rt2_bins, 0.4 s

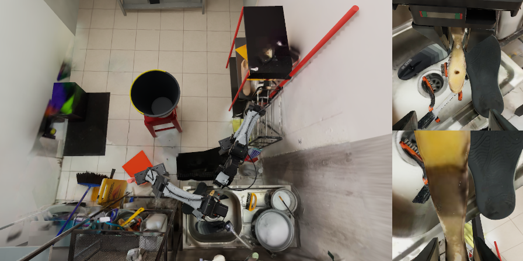R 281 -21 173, 5 2 -100, -87 -49 -6, 26. L 214 73 223, 52 -63 -58, -80 -59 -7, 53. Camera 119 -26 1382, -20 8 -98, 37 93 0

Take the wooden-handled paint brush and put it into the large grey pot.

0 128 128 128 128 128 128 198 142 110 112 134 119 121 122
